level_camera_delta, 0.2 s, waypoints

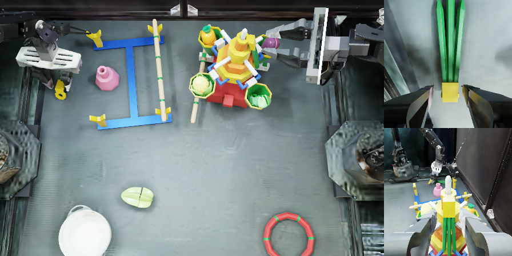R 162 651 357, -93 31 19, 20 0 98, 29. L -354 881 353, -4 96 -26, 99 0 -12, 37. Camera 908, 0 97 26, 100 0 0

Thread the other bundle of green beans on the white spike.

R506498499499501500499 L500500500500500500499
